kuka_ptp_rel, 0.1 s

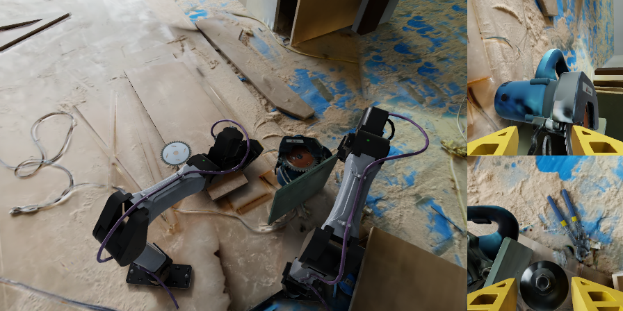R joints -22 86 98 -69 5 6, 325 -355 270, 47 -28 -84, -49 -87 2, 35. L joints -36 84 62 -9 5 -72, 354 -63 218, 64 -57 -51, 20 -53 83, 34. Camera -166 -29 956, 56 4 -83, 8 -100 1

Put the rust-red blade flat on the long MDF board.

R: PTP_REL {A1 -0.06, A2 -0.02, A3 -0.03, A4 -0.19, A5 -0.09, A6 -0.08}
R: GRIP(30.5)
L: PTP_REL {A1 -0.85, A2 -0.28, A3 -0.30, A4 0.41, A5 0.37, A6 -1.62}
L: GRIP(33.3)
